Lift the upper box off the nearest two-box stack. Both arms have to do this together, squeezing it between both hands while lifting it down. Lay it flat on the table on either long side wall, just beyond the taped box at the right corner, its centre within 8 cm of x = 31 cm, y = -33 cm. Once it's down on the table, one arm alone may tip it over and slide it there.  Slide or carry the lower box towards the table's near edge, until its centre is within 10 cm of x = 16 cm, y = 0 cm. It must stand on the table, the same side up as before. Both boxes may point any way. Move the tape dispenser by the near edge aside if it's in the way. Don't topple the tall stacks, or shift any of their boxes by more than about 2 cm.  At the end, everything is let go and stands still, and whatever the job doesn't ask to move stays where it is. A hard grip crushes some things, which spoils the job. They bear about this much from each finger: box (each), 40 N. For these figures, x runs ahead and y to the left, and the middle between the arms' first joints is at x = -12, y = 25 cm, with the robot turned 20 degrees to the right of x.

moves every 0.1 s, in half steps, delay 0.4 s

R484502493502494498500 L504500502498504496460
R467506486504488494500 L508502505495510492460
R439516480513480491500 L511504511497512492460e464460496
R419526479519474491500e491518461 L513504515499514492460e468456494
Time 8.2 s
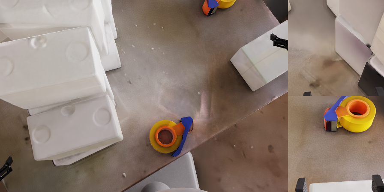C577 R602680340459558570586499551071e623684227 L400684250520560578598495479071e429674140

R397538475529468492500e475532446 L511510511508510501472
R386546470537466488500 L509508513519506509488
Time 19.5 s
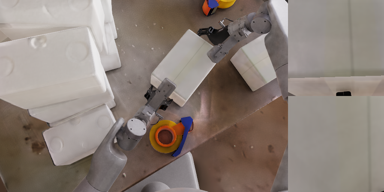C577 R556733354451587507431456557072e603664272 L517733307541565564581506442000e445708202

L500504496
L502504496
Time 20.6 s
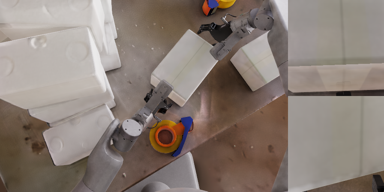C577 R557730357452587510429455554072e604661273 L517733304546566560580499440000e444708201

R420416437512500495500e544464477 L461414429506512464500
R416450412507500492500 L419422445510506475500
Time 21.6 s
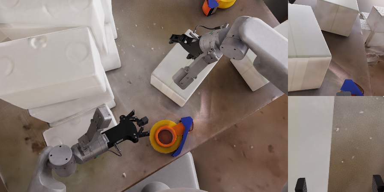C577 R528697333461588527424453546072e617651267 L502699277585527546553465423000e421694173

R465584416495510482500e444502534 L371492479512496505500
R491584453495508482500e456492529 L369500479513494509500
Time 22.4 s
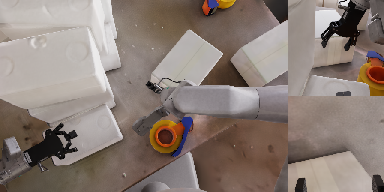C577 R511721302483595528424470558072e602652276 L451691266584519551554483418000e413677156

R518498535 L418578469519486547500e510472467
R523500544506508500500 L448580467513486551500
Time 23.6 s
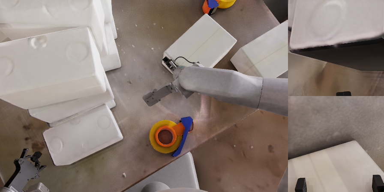C577 R527729329492590543436463567072e605647276 L413723253528556578546563438000e434672136

R558502568514522501500
R556502562514520501500
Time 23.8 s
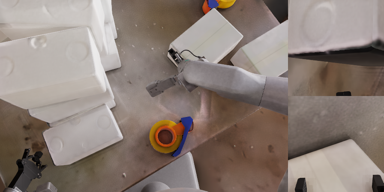C577 R531729336494588548441458569072e606648275 L414723253522557579542568440000e439673134

R554502556512518501500
R543502543510516499500
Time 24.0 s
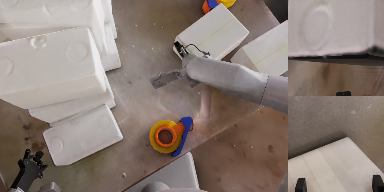C577 R536729343497585553446454570072e607649275 L414723253519557580541570441000e441673134

R532502532506512498500e500518496
R513502515e502516496
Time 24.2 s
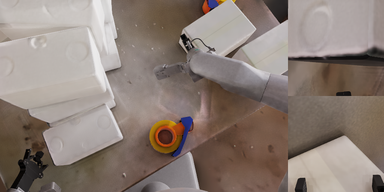C577 R542729350501582558451450572072e607650274 L414723253519556580541570441000e441673134

R506504502
hold
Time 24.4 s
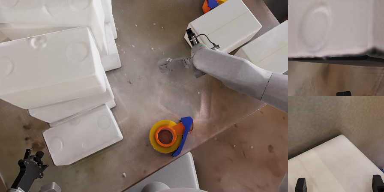C577 R545729354503580560454448572072e608650274 L415723253519556580541570441000e441673134

hold
hold
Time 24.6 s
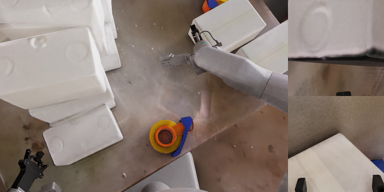C577 R549729358507578562458446572072e607652273 L415723253519556580541570441000e442673134

R489498489496496506500
R475496478491492509500
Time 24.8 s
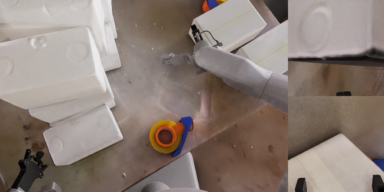C577 R550729358507578562458446573072e608653273 L415723253519556580541570441000e442673134

R455502459489488513500
R442508442487484517500
R427516423482480525500
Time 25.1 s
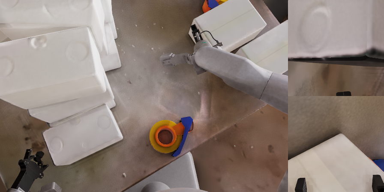C577 R550729358507578562458446573072e608653273 L415723253519556580541570441000e442673134

R419520415482480529500
R412516408482480533500
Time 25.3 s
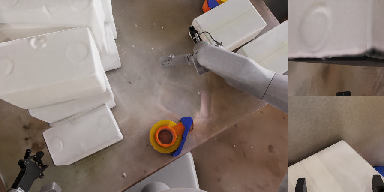C577 R546729355501581559458447573072e609653272 L415723253519556580541570441000e442673134

R408510404480480535500
R412498406480480537500e514538473
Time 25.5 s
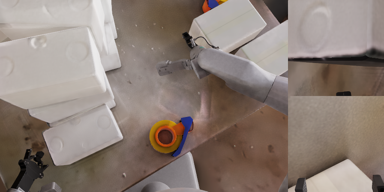C577 R539730348491584554457448574072e611653271 L415723253519556580541570441000e442673134

R412490406480480537500e512540473
R416488402482482535500
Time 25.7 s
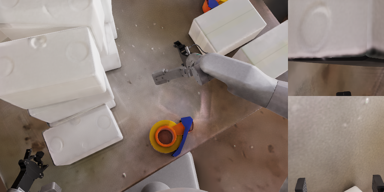C577 R533731342481585549457448574072e612655269 L415723253519556580541570441000e442673134

R416482402482482535500
R420478401484482533500
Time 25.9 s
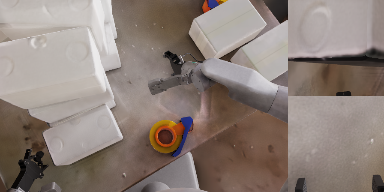C577 R523732332467585541458448574072e614657267 L415723253519556580541570441000e442673134

R422476401486484529500
R428480405486486525500
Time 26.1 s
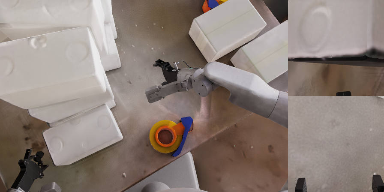C577 R511730320450581530460447575072e615662264 L415723253519556580541570441000e442673134

R434482411488486523500e489540483
R445488426491488519500e489538485
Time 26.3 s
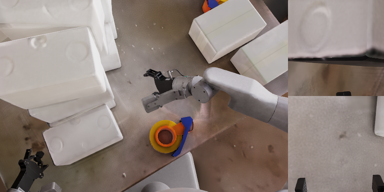C577 R505729313441577523462447576072e616663263 L415723253519556580541570441000e442673134

R452494435489490517500
R461496455493492512500
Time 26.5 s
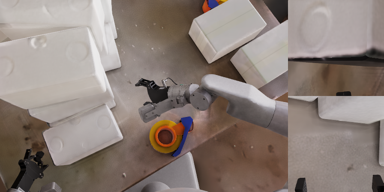C577 R495726301430570515463447577072e616666261 L415723253519556580541570441000e442673134

R470498470495494508500
R483500483498496506500
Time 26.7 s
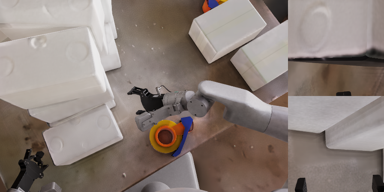C577 R489724293424565509464447577072e615670260 L415723253519556580541570441000e442673134

R494502494
hold
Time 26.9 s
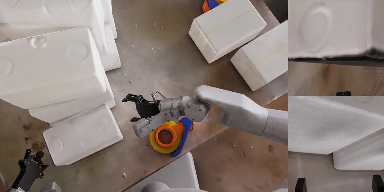C577 R485724288421561505464447577072e614672259 L415723253519556580541570441000e442673134

hold
hold
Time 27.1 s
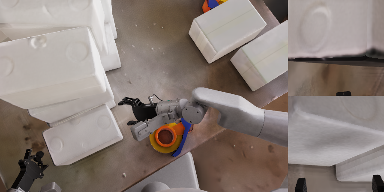C577 R483723286419559503464447577072e613673259 L415723253519556580541570441000e442673134

hold
hold
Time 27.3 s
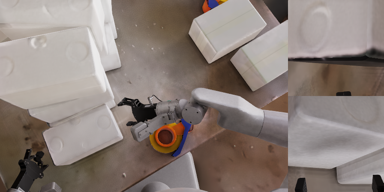C577 R482723285419558502464447577072e612674259 L415723253519556580541570441000e442673134

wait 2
R486500493 L514500505
R473500486 L527500512
R467498484 L531500514
R467498484 L529498516
R473496484 L527496514
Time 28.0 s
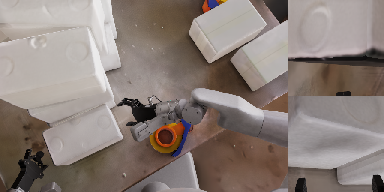C577 R482723285419558502464447577072e612674259 L415723253519556580541570441000e442673134

R477494482500498502500 L525494514502502498500
R481490483498496504500 L519492509502504498500
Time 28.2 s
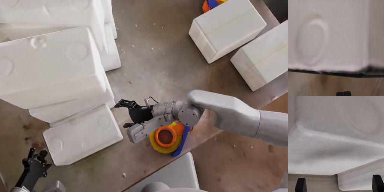C577 R479723283419558502465447577072e610675260 L418724255519557580540570441000e443673134

R481488479498494504500 L523492510502506498500
R481488479500494504500 L525492510504506498500
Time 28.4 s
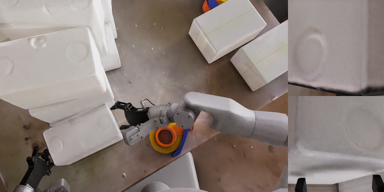C577 R476723282419558502464447577072e608676261 L421724256519557580540570441000e444674134

R483486477500494506500 L528490508504508496500
R486482471498494506500 L532486502504510494500
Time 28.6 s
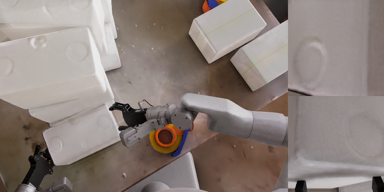C577 R475723281419558502465447577072e607677261 L422724256518557580541570441000e444674134

R490476465497494508500 L536482496506512494500
R495468458497492510500 L539474491509518493500
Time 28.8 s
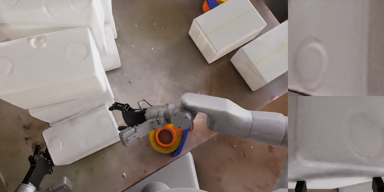C577 R474724281419558502464448577072e606677261 L422724256518557580541570441000e444674134

R495460454495490514500 L537468486509520491500
R491454459495488516500 L533468492509520491500
